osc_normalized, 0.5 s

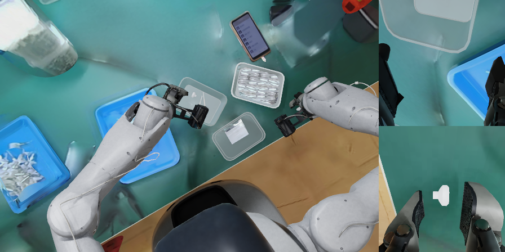R 244 -467 18, 0 0 -100, 100 10 0, 36. L 452 -93 114, 16 -34 -93, -58 73 -37, 83. Camera 260 -40 1360, 8 -5 -100, -48 -88 0

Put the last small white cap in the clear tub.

[0.041, 0.057, 0.203, -0.001, -0.010, 0.015, 1.00, 0.007, 0.353, 0.012, 0.000, 0.000, 0.009, -1.00]
